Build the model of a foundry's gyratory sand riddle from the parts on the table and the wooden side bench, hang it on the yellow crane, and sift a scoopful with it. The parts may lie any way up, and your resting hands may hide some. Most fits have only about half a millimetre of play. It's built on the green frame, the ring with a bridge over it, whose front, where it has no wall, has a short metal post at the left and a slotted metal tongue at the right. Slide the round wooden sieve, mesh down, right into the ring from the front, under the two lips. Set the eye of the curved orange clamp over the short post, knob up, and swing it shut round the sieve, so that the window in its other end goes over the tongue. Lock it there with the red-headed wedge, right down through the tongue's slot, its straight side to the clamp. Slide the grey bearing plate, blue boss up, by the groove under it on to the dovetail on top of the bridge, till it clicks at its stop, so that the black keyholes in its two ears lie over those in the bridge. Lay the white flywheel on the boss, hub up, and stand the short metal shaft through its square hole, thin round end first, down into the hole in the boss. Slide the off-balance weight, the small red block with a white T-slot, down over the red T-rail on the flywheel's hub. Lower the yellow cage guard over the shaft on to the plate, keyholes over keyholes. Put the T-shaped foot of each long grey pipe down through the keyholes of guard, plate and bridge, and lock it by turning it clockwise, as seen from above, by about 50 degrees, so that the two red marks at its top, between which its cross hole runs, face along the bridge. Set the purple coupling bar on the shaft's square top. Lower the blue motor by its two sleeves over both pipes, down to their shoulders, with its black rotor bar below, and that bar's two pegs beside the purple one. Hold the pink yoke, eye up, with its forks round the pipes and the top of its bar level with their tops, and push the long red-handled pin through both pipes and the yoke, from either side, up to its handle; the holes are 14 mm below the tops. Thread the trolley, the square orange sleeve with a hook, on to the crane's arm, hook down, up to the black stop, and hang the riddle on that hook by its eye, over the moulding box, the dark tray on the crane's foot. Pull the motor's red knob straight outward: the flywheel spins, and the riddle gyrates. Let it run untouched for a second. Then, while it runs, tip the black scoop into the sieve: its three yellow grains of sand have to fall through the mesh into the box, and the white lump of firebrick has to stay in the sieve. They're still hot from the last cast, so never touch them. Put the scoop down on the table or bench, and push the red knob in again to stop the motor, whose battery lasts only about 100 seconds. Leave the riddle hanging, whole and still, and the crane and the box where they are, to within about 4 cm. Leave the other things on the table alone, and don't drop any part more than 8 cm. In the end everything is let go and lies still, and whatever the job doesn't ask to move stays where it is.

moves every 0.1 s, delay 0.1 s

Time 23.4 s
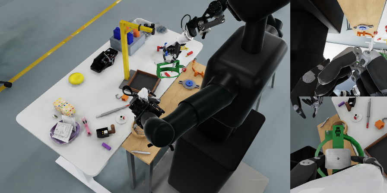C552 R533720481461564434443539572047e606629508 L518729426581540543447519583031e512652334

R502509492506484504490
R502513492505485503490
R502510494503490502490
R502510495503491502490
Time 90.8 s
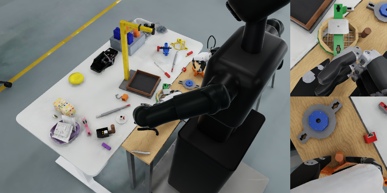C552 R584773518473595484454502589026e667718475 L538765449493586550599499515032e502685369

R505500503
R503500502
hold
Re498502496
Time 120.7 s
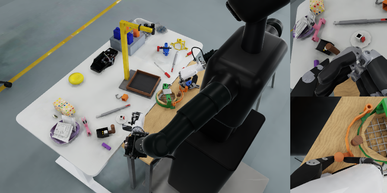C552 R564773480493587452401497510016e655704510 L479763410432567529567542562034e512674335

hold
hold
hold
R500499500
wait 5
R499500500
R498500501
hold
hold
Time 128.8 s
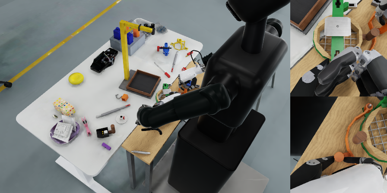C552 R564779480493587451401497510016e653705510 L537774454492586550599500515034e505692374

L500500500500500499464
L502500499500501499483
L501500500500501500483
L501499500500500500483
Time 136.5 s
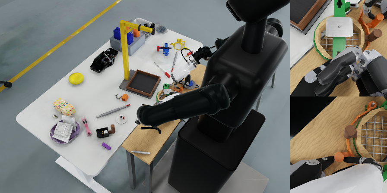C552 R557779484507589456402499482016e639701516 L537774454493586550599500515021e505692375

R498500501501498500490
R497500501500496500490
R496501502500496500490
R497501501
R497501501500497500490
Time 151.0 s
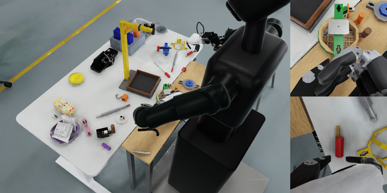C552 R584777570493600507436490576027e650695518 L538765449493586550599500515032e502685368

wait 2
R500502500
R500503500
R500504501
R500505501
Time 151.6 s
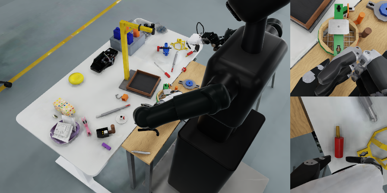C552 R583778571493599507436490576027e649695518 L538765449493586550599500515032e502685368

R500505501
R500504501
R500504501
R500504501
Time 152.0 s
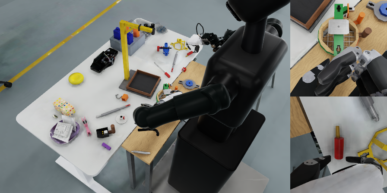C552 R583780571493600507436490576027e648696518 L538765449493586550599500515032e502685368

R499504500
R499504500e499507495
R499505500e499508495
R503509498
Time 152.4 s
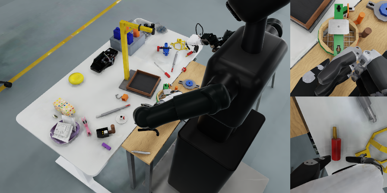C552 R582781572493599508436489576027e648698517 L538765449493586550599500515032e502685368

R502507499
R501505500
R501505500
R501505500
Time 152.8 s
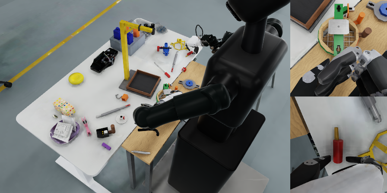C552 R583783571493599507436490576027e647699516 L538765449493586550599500515032e502685368

R501503500
R500502499
hold
hold
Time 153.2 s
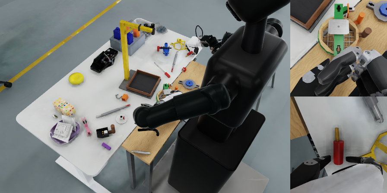C552 R583784571493599507436490576027e646700516 L538765449493586550599500515032e502685368

hold
hold
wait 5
R500500500501500500470
R500500500501500500470
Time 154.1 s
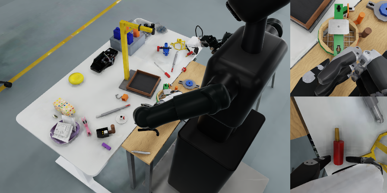C552 R583784571493599508436490576022e646700516 L538765449493586550599500515032e502685368

R500500499500500500487
R500500499499500500487
R501500500500500500487
R501490501
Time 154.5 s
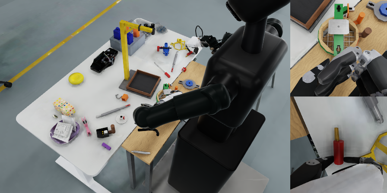C552 R583784571493599508436490576016e647700516 L538765449493586550599500515032e502685368

R501481500
R500474502
R501473503
R501483503
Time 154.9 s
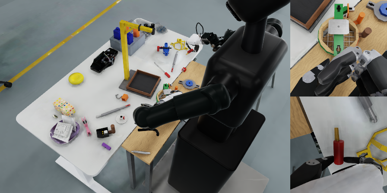C552 R583777571493599508436490576016e650696517 L538765449493586550599500515032e502685368

R501493503
R500498501
R499498501
hold
hold
R499499501
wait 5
R497497496498500500490
R494494491497499500490
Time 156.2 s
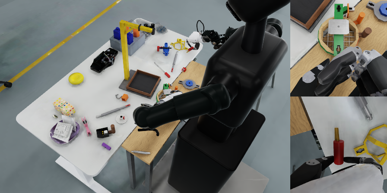C552 R583774571493599508436490576016e651694518 L538765449493586550599500515033e502685368

R493492489497498500490
R493492490497498500490
R493492490497498500490
R493492490497498500490
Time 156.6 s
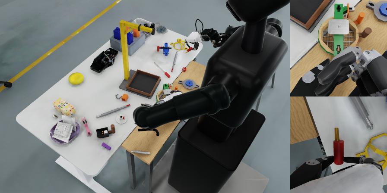C552 R580772567493600503435494575016e652693519 L538765449493586550599500515033e502685368

R494492490497499500490
R494493492498499500490
R494493491497498499490e502503498
R494493490497498499490e502503498
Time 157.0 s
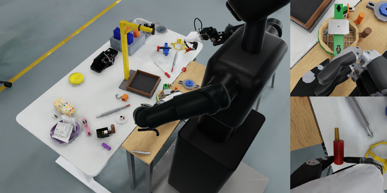C552 R577768563493600499433497574016e652692520 L538765449493586550599500515033e502685368

R496497485496498499490
R495496486496499500490
R494493489497499500490
R493493489497498500490
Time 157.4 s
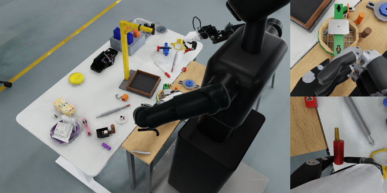C552 R575766558494600493432501573016e652692519 L538765449493586550599500515033e502685368

R493492490497498500490
R494493491497499500490
R494493491497499500490
R494493490497498500490
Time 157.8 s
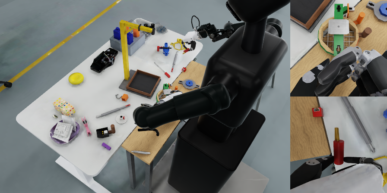C552 R572763554494599488431505572016e652691520 L538765449493586550599500515033e502685368

R493492490497498500490e499504498
R493492489497498499490e499506498
R495497485496498499490
R494496486496499500490
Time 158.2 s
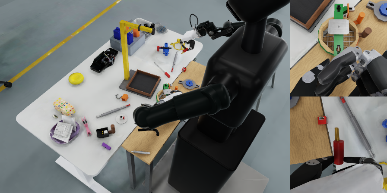C552 R570760550495599484429508570016e651692520 L538765449493586550599500515033e502685368

R494494488496499500490
R493493490497498500490
R493493490497498500490
R493493489497498500490
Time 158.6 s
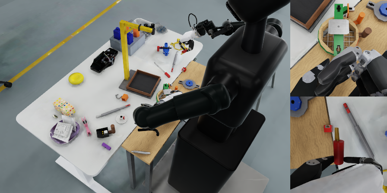C552 R568758546496598479428512568016e650692520 L538765449493586550599500515033e502685368

R492493489497498500490
R492493489496499500490e495507498
R492492488496499500490e495507497
R494496485496498499490
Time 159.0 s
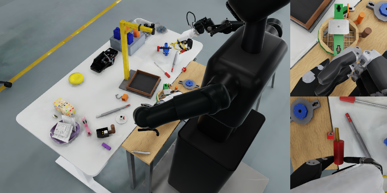C552 R564754542496597474427515567016e648693520 L538765449493586550599500515033e502685368

R494495486496498500490
R493493490497498500490
R494494490498498500490
R492493489497498500490
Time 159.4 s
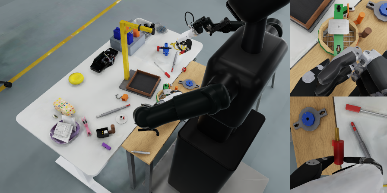C552 R562752537498595469426519564016e646693520 L538765449493586550599500515033e502685368

R492493488496498500490
R492492489497499500490
R493493489497499500490
R492492488497498500490
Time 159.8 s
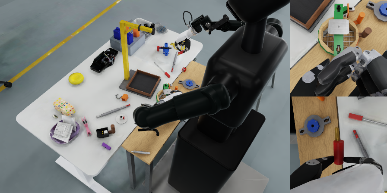C552 R560750533498593465425522562016e644693520 L538765449493586550599500515033e502685368

R492492488497498500490e493491505
R493493490497498500490e495488507
R493491494498499501490
R494492493498499500490
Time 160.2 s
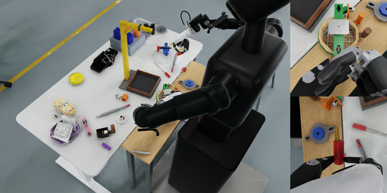C552 R557747528499592460423525559016e641691522 L538765449493586550599500515033e502685368

R493493489497498500490
R492492488497498500490e493488506
R493493489496499500490e493484507
R492488495498499501490
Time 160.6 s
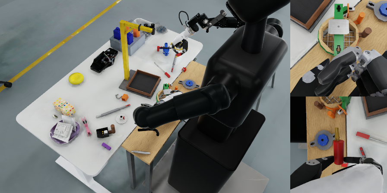C552 R554745522501589455422529556016e638689523 L538765449493586550599500515033e502685368

R493491493498499500490
R494494491498499499490
R493494490497498500490e493484506
R493493489497498500490e493480507
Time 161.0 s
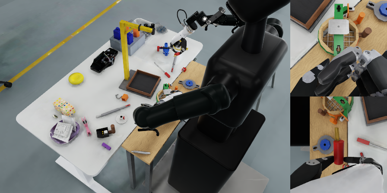C552 R552742519502587451422532553016e636686524 L538765449493586550599500515033e502685368

R492487495498499501490
R492490493497499501490
R493493490497499500490
R493493489497499500490e491484504
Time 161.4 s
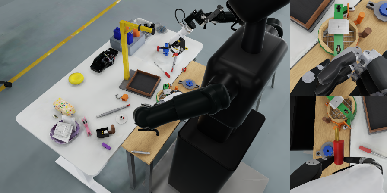C552 R549739515503585447421534550016e633681526 L538765449493586550599500515033e502685368

R492493488497498500490e491480504
R491488496499499501490
R493491493498499500490
R494494490497499500490
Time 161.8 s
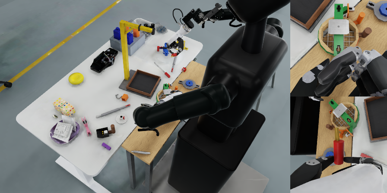C552 R547736511504582443420536548016e630676527 L538765449493586550599500515033e502685368

R493493489496498500490e491484502
R493493489496498500490e490480502
R489487494498499501490
R492490491498499500490
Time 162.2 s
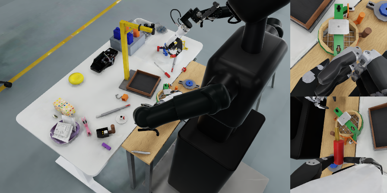C552 R544733506506579439419539544016e626672527 L538765449493586550599500515033e502685368

R493493489497498500490
R494494490497498500490e492485500
R494494490497499500490e491482500
R490488493498499501490
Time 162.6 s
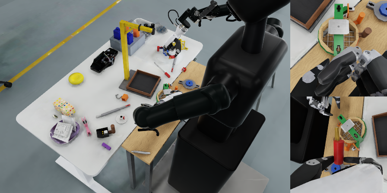C552 R542731502508576435419542540016e623669526 L538765449493586550599500515033e502685368

R492491491497499501490
R493494488497498500490
R493493488497498500490e490485498
R493493488497498500490e489482497
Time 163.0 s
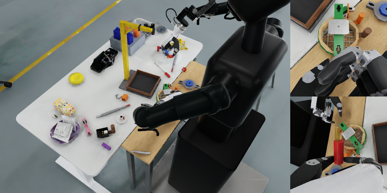C552 R539728498509573432418544537016e620666526 L538765449493586550599500515033e502685368

R490488491498499501490
R493492491497499500490
R495495492497498500490
R495495492e493489497
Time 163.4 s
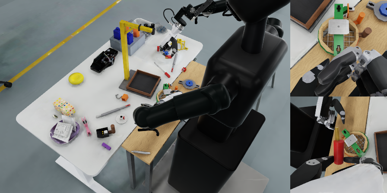C552 R536725494510570429417545534016e616662525 L538765449493586550599500515033e502685368

R495495492498499500490e492486496
R493492493498499501490
R495495494
R497498494498499499490
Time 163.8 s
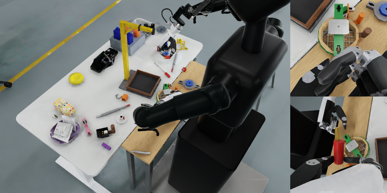C552 R534723491510568427417546531016e614658524 L538765449493586550599500515033e502685368

R497497495
R497497495e495489497
R498498496499499500490e496488497
R496495497
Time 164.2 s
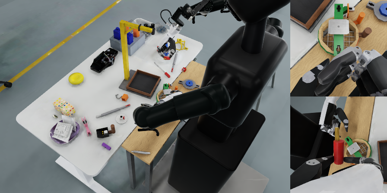C552 R534722489512566426417548530016e612657523 L538765449493586550599500515033e502685368

R497497497499499500490
R499499496
R498498496499500500490
R498498496
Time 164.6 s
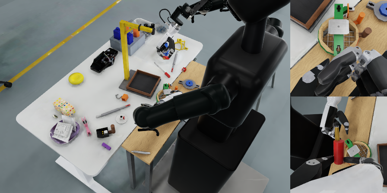C552 R532721487512565425417548528016e611655522 L538765449493586550599500515033e502685368

R498498496499499500490e497492497
R498498496e496491497
R496496497499500501490
R498497497
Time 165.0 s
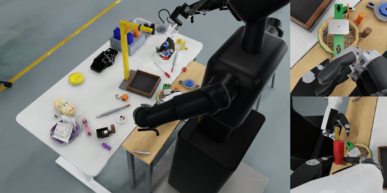C552 R532720486512564424417548527016e610653521 L538765449493586550599500515033e502685368

R499499497499500500490
R499500498
hold
hold
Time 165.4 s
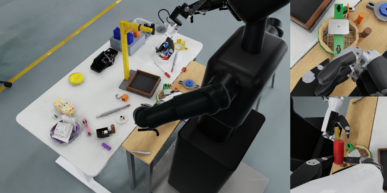C552 R531719485512563424417548527016e609653521 L538765449493586550599500515033e502684368

hold
L493493494502505507500
L486485489503509513500
L485484492504509516500
L489486496504509516500
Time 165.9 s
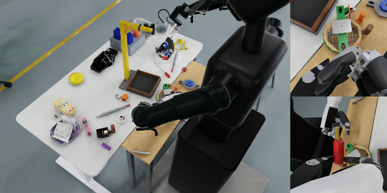C552 R531719485512563424416548526016e609653521 L535762446487584553599512506033e501680366

L492487498504509516500
L492488499505509517500
L493488500505509517500e496480501
L494489500505508517500e496480503
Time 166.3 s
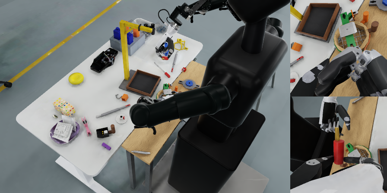C552 R531719485512563424416548526016e609653521 L531757445475575561593535495033e499673363

L494489501505508517500
L494489500505508517500
L494489501505507517500
L495489501506507517500
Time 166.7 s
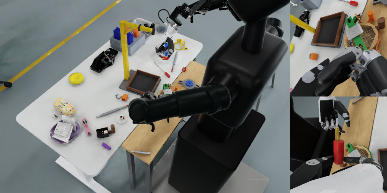C552 R531719485512563424416548526016e609653521 L528753446465563569580558488033e498667363

L496490501506507517500
L496490501506506517500
L496490502506506516500
L496490502506506516500
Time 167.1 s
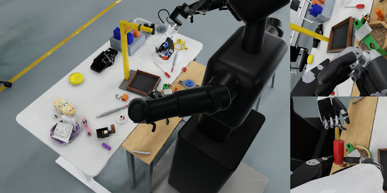C552 R531719485512563424416548526016e609653521 L526749446458546578562578487033e498664361

L496491502507505517500
L497491502507505517500
L498492501506505516500
L498492501507505516500
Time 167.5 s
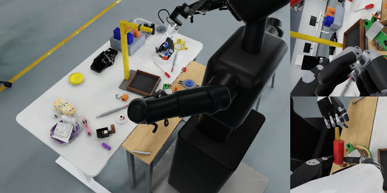C552 R531719485512563424416548526016e609653521 L524744448455527585539592491033e499664360

L498492502507504516500e501508495
L498493501507504516500
L498493502507504516500
L498493502507504516500
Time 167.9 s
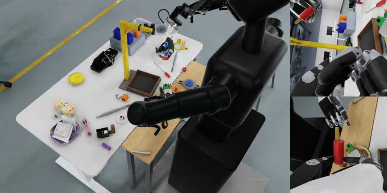C552 R531719485512563424416548526016e609653521 L523741449457506590514599500033e499666360

L500493503507504516500
L499494502507504516500
L500494502508504516500e503517495
L499495503508504516500e505520492
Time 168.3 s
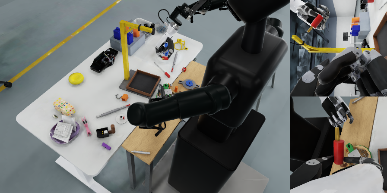C552 R531719485512563424416548526016e609653521 L522737450464485592489599512033e499670360

L497496502507503516500
L497495503507503516500
L498495504507503516500
L498495504507503517500e513525481
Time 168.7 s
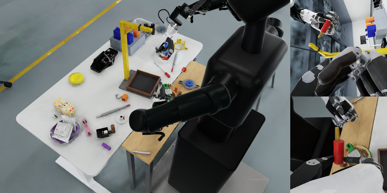C552 R531719485512563424416548526016e609653521 L521733452476466591466591525033e501676358

L496497502507503516500
L496498502506503516500
L497496504507503516500e511518490
L497495505507503516500
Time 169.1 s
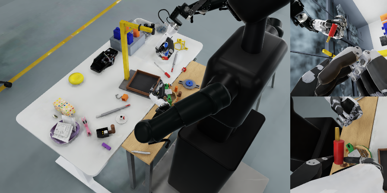C552 R531719485512563424416548526016e609653521 L520730454492452587446576537033e505684353

L497497505507503516500
L497494506507504517500
L497495505507504516500
L497494506507504517500e509513497
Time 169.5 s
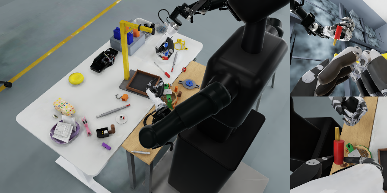C552 R531719485512563424416548526016e609653521 L519727456511443581432556548033e508690351

L497495506506503517500
L497496507506504516500
L498494508506505517500
L497494508506504517500
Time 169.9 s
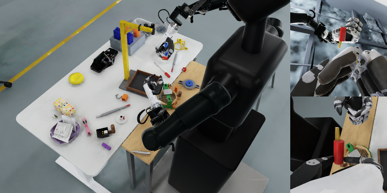C552 R531719485512563424416548526016e609653521 L519725459531441574425532557033e511694352

L497493508505504517500
L498494508505505517500
L498492509505506518500
L497493510504505518500
